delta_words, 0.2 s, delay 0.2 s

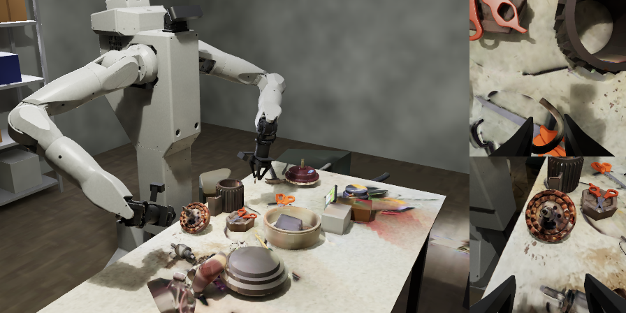R -235 748 1470, 34 43 83, 93 -1 -38, 60. L 95 758 1835, -17 98 -8, -49 -1 87, 27. Camera 908, 0 34 94, 100 0 0

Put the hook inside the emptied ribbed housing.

R right 0 open 1 L left 100 up 17 away 12 tipaway 2 cw 24 tipright 9 close 27
